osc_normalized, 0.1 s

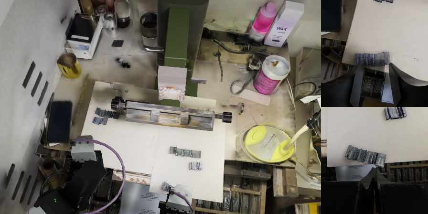R 129 -94 24, 85 -12 -51, -12 -99 3, 0. L 219 172 32, 82 12 -56, 14 -99 0, 43. Camera 9 -44 901, 43 2 -90, 9 -100 2

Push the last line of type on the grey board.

[0.000, -0.003, 0.000, 0.000, 0.000, 0.000, 1.00, 0.003, -0.001, 0.002, 0.002, 0.003, -0.003, -0.01]
